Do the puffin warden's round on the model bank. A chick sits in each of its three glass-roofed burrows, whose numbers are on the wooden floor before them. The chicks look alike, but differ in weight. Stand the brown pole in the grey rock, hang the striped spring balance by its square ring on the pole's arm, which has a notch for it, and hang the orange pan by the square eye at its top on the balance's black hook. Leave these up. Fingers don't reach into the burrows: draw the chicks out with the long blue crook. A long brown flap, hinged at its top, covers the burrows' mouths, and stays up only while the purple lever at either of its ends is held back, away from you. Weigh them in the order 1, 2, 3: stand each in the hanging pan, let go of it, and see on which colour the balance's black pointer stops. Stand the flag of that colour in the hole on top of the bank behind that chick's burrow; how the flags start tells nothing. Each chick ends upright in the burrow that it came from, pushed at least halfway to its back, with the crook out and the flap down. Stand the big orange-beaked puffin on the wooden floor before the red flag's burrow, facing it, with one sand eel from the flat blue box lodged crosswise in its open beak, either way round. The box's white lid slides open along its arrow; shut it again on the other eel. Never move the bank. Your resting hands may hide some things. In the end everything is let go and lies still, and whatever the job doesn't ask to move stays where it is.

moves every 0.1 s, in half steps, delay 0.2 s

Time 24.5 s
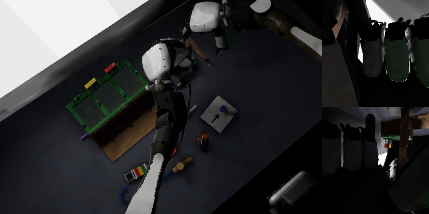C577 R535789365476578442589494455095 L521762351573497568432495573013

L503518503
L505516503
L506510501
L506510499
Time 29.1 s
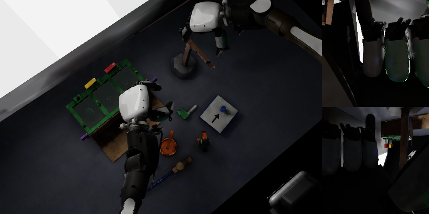C577 R535789365476578442589494455095 L503772316578526557442497581042

L471530428485506513500
L475522449490502510500
L475520449490502510500
L475524439489504512500
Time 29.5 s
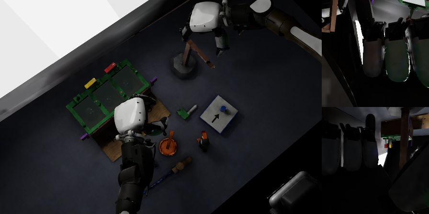C577 R535789365476578442589494455095 L499776306578535552445499583042

L473532428487506513500
L477524448490502508500
L475522447490502508500
L477524439487506511500
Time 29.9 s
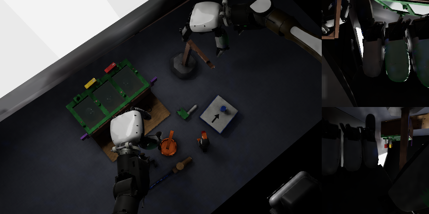C577 R535789365476578442589494455095 L496781296577544547447501585042

L472530426484506515500
L479520448488502508500
L479520448490502508500
L479520446490506510500
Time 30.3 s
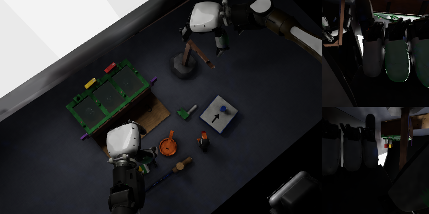C577 R535789365476578442589494455095 L492785285575552541450504587042

L478522442487506511500
L482514461490502506500
L487512468493502505500
L489512469495502505500
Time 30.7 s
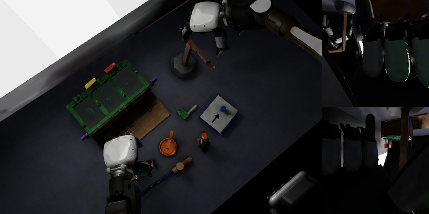C577 R535789365476578442589494455095 L489788277574558535453506588042

L489512469493502505500
L493508478495502503500
L494504482497502503500
L496506483495500503500
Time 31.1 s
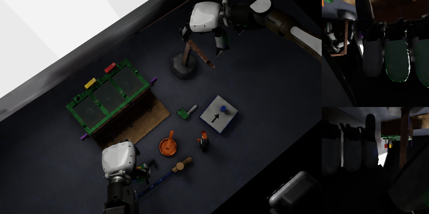C577 R535789365476578442589494455095 L488790272573561532454508589042

L494506482
L495506485498502502500
L494506482495502503500
L493506484
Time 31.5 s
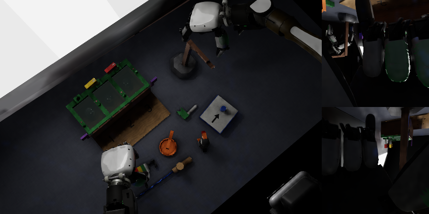C577 R535789365476578442589494455095 L487791270572562530455509589042

L494504488
L498502491
L499500496
hold
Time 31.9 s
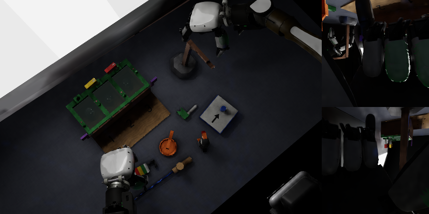C577 R535789365476578442589494455095 L486792268572564529455510589042

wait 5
L497512497
L493522494
L489526493
L495520495
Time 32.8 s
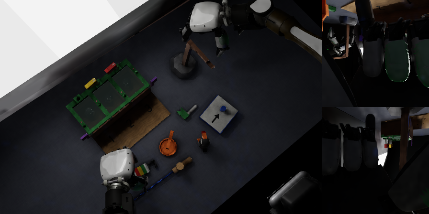C577 R535789365476578442589494455095 L486793267571563530455510589042

L497518497
L497516497
L495518497500502502500
L495518497
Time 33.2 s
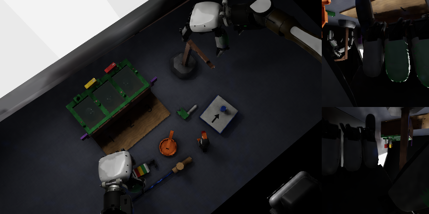C577 R535789365476578442589494455095 L484796266571564529455510589042

L497516497
L498512498
L502506500
hold
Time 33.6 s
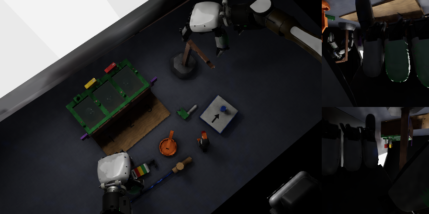C577 R535789365476578442589494455095 L483798265571564529455510589042

hold
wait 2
L500506500
L500512500
L498514500
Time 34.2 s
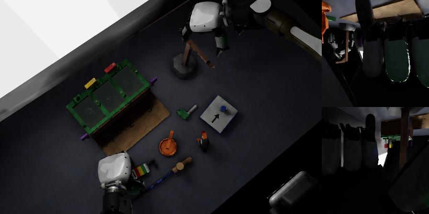C577 R535789365476578442589494455095 L484799265571564529456510589042

L500514500
L500512500
L500512500
L502510500
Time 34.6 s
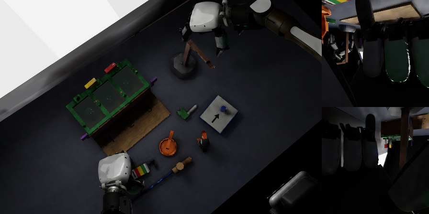C577 R535789365476578442589494455095 L483801266571564529456509589042

L500500500
hold
L498500498
hold
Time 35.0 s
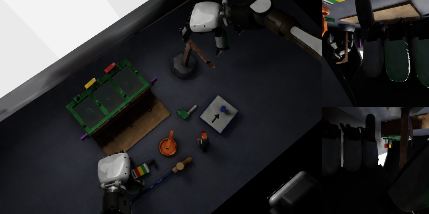C577 R535789365476578442589494455095 L483801266571564529455509589042

L498504498500500500485
L498506498500498500485
L498508498500498500485
L500508498500500500491
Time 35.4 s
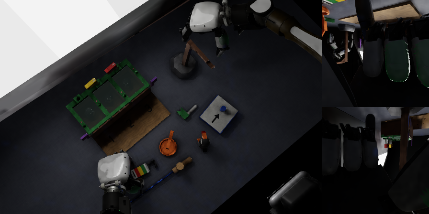C577 R535789365476578442589494455095 L483801266571564530455508589035

L500506498500502500471
L500504498498500500473
L501504496498500502476
L501504496498500502476
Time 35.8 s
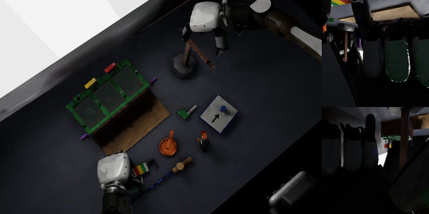C577 R535789365476578442589494455095 L483801266571563530455508589027

L501504496498502502477
L499504496
L501504496
L501504496
L500502498
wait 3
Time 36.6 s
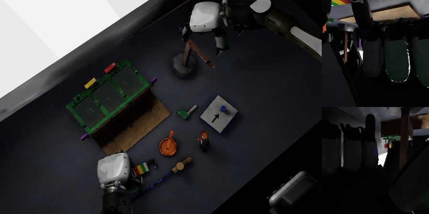C577 R535789365476578442589494455095 L483801266571564530455508589027

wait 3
L500484498
L501464496
L502448500502502500490
L499436512509504504490
L501432523516514510490
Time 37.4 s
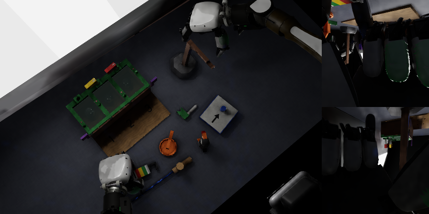C577 R535789365476578442589494455095 L485800263571566525458513590027

L506436526519522515490
L514438528521526515490
L518440529521528515490
L520440527521528515490
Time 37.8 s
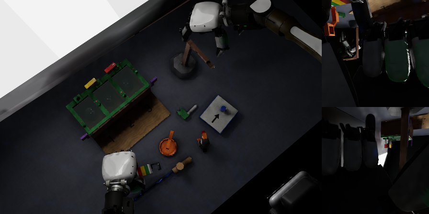C577 R535789365476578442589494455095 L487791266568571519471502596027

L520440527523528516490
L525442526523528516490
L529444527521528517490
L533448528518528519490
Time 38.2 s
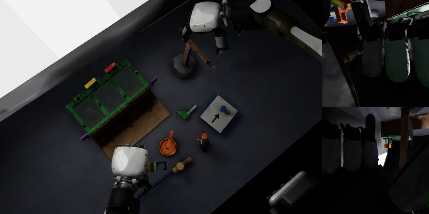C577 R535789365476578442589494455095 L491783269561578512493490599027

L536450531518528519490
L543454536518526519490
L548458540518526519490
L551466546517526522490
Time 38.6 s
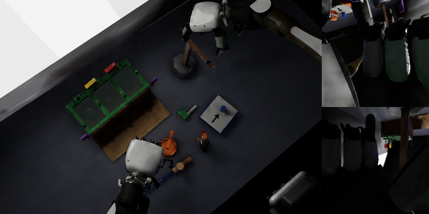C577 R535789365476578442589494455095 L496777273549587508515483597027

L556470552515526524490
L562474559513524524490
L565474566513522525490
L568474569513520525490
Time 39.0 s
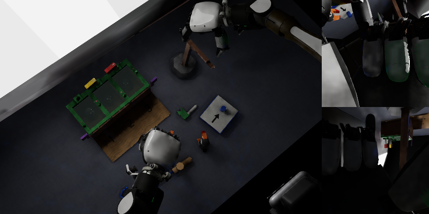C577 R535789365476578442589494455095 L502773281531595508534482592027

L570472569513520525490
L557480546509514512490
L559478546509514512490
L557476554512514521490
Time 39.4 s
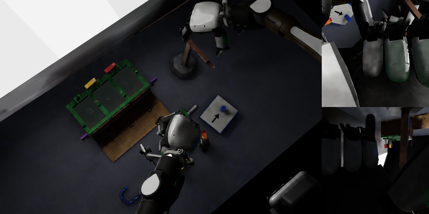C577 R535789365476578442589494455095 L511770292512599510547485587027

L549478544511512515490
L562476543511514515490
L565474548513512524490
L555478537511510515490
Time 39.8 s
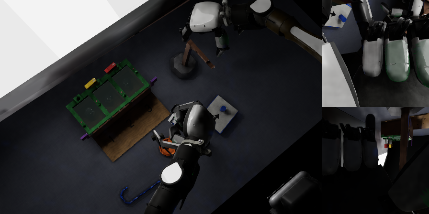C577 R535789365476578442589494455095 L517768299497599515553489584027

L567478540511514515490
L567476546513514524490
L554482535509510514490
L564484535509510512490
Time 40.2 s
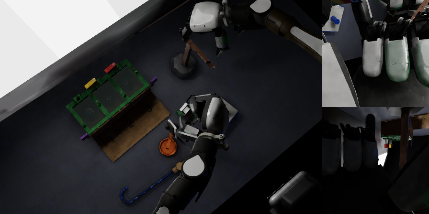C577 R535789365476578442589494455095 L523764307479595523559493581027

L566482542514512522490
L573478549518512529490
L586482546517514526490
L567492530509510514490
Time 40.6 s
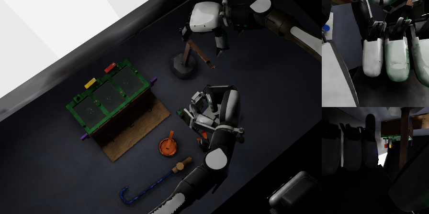C577 R535789365476578442589494455095 L531760314464587532562497578027

L560494526508508512490
L549488528511508515490
L540490523510506510490
L538494523506508508490
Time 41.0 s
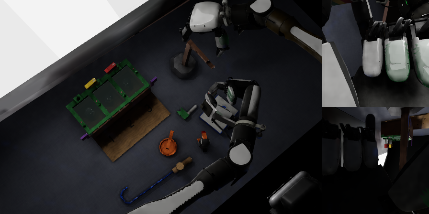C577 R535789365476578442589494455095 L540758320453578540565501576027

L530496523505506507490
L516496518
L507496516
L499496514
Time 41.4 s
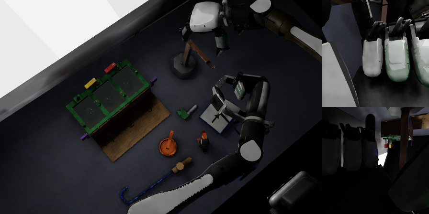C577 R535789365476578442589494455095 L544757323449574544567502574027

L493496515
L492494517
L492494517
L488494516
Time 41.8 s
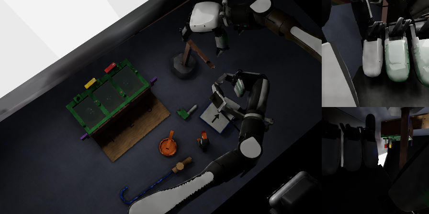C577 R535789365476578442589494455095 L544758325449574544567503574027

L493494513
L496494507
L501496504
L503496505
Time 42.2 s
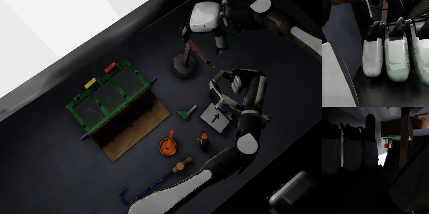C577 R535789365476578442589494455095 L542757327448574543567503575027

L503496505
L503496505
hold
hold
hold
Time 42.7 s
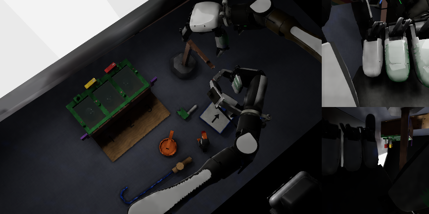C577 R535789365476578442589494455095 L542757327450574544568502574027

hold
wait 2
L498500502502500498490
L497502503507502495490
L495502503507502495490
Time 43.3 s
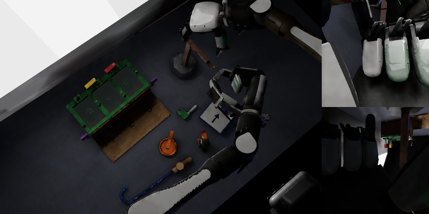C577 R535789365476578442589494455095 L542757327451575545568500574027

L493504503505502497490
L495504503
L498502502504500499490
hold
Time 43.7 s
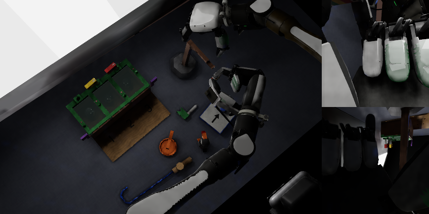C577 R535789365476578442589494455095 L542756328453574548568496573027

hold
L495502505
L489498512
L484498517
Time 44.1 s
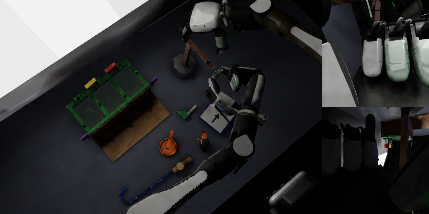C577 R535789365476578442589494455095 L542756329453573550569494573027

L481496518
L484496517
L484498517
L490498510
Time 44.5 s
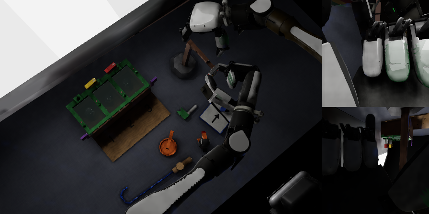C577 R535789365476578442589494455095 L539757332454574549568494573027

L490496510
L491498510
L494496509
L497498505
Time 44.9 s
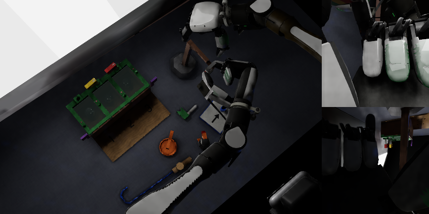C577 R535789365476578442589494455095 L537756334454574549568494573027

hold
L504504501
L508508500500502500490
L506508499
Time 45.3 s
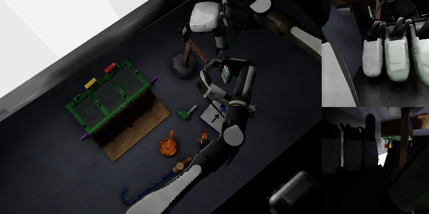C577 R535789365476578442589494455095 L536756334453573549568494573027

L506510499
L506510499
L506508499
L506504499
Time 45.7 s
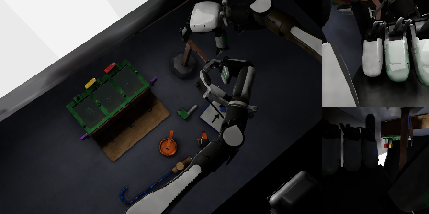C577 R535789365476578442589494455095 L536757334453573549568495573027

L506502499
L506502499
L506502499
L504500501
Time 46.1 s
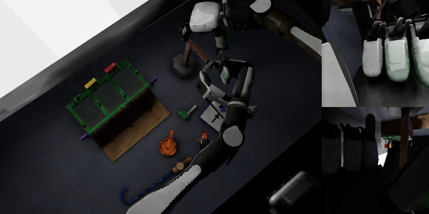C577 R535789365476578442589494455095 L536758334453573549568495573027

L502500500
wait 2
L500500500500500500525
L500500500500500500525
L500500500500500500520
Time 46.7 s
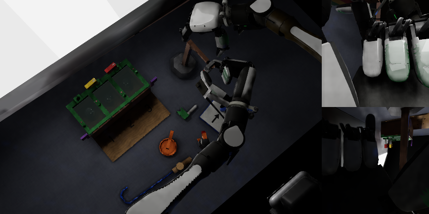C577 R535789365476578442589494455095 L537758334453573550569495573027

L500502500500500500512
L500500500500500500508
L500502500500500500506
L500502500500500500505
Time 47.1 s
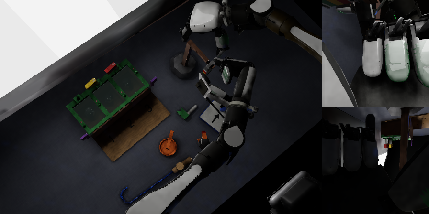C577 R535789365476578442589494455095 L537758334453573550569494573041

L500502500500500500505
L500500500500500500505
L500500500500500500505
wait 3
L511490486
L522480474
L533480464499502496500
L533480462499502494500
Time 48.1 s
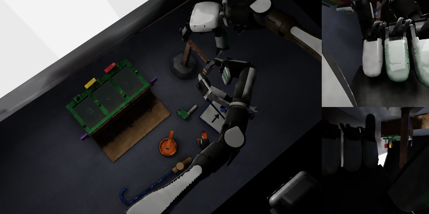C577 R535789365476578442589494455095 L538757332453573549568495573042

L512512464491500486500
L491540469485500476500
L471554473482500471500
L457556474480500471500
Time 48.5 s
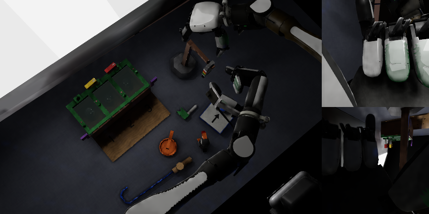C577 R535789365476578442589494455095 L544759326464581546570491571042

L452550475478498470500
L453544473478498470500
L452536475480498471500
L452530475480498471500
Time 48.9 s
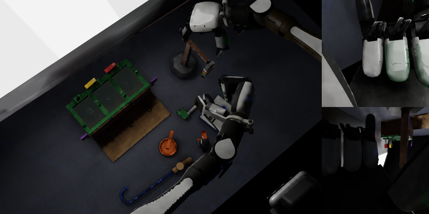C577 R535789365476578442589494455095 L540769321484593533567486573042

L453524473480496471500
L455520473480496471500
L457516472480496471500
L460514470480494471500
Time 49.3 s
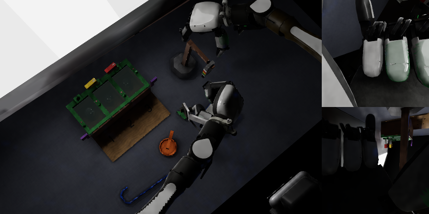C577 R535789365476578442589494455095 L534774315506598519564482575042

L460510470480494471500
L462510471478494468500
L462508471480494471500
L460506470480494471500
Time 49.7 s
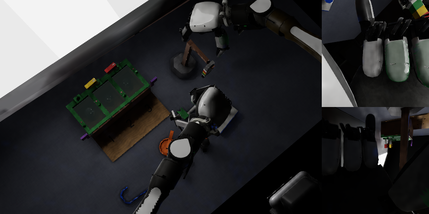C577 R535789365476578442589494455095 L530777309528596504558480579042

L464506467478494470500
L464504467480494471500
L466504468480494471500
L467504466478494470500
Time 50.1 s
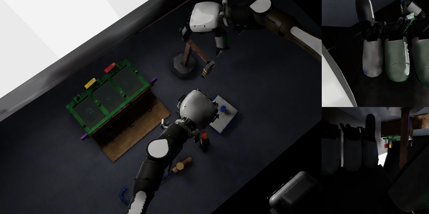C577 R535789365476578442589494455095 L526778303548587491551480584042

L467502466478494470500
L469502466480492471500
L471502465480492471500
L472502463478492470500
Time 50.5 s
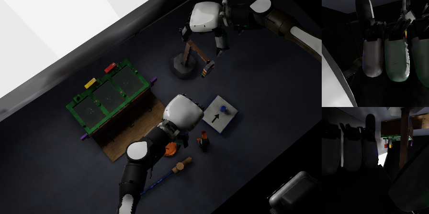C577 R535789365476578442589494455095 L523778296567572481544483588042

L470500462478490470500
L469500464479488475500
L475502476487490485500
L478502481488492489500
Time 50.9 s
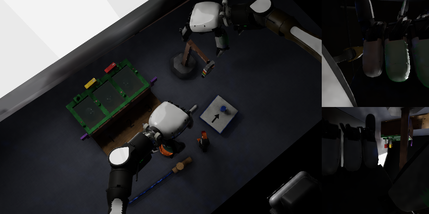C577 R535789365476578442589494455095 L519778289582552475535489593042

L481500483489492487500
L479500485489492487500
L482500490494494492500
L483502492493494494500
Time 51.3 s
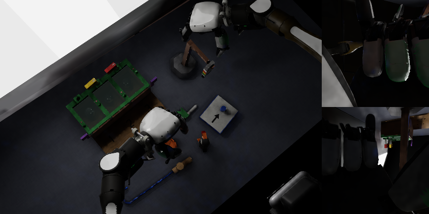C577 R535789365476578442589494455095 L516778286587542476530493595042

L487502493492494492500
L485504494491494494500
L484504496491494494500
L486502499495494497500
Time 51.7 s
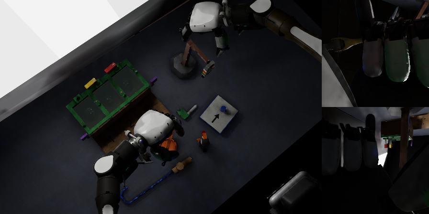C577 R535789365476578442589494455095 L514778285590537477526497597042

L488504499496496499500
L494502499
L496502501
hold
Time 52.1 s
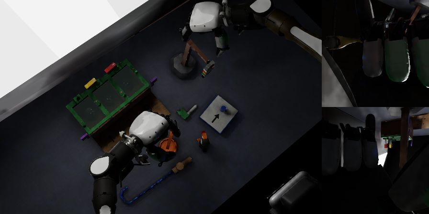C577 R535789365476578442589494455095 L512778285591534478523499597042

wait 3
L496512501
L491524502
L492522500
L496520501
